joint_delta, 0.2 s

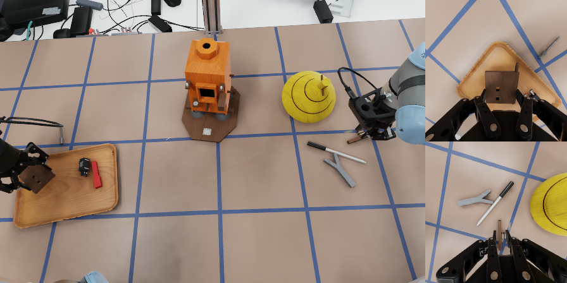R joints 69 -75 118 -134 -90 -129, 517 -428 69, 0 0 -100, 96 29 0, 26. L joints -52 -101 -123 -54 87 -13, 420 523 59, -10 -14 -99, 77 -63 1, 72. Camera 166 -19 798, 42 4 -91, -3 -100 -5

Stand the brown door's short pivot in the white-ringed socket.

R500500500500500500499 L500504502497500500460
